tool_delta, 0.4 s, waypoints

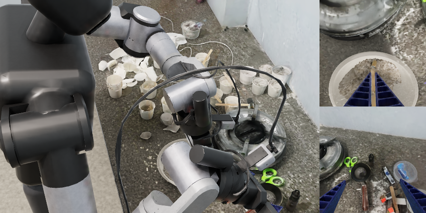R 251 799 538, 72 60 35, 45 -1 -89, 103. L 119 923 735, 20 98 6, 29 0 -96, 9. Camera 979, 0 70 72, 100 0 0

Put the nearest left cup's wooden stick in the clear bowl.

R500500500 L496501509500500500491
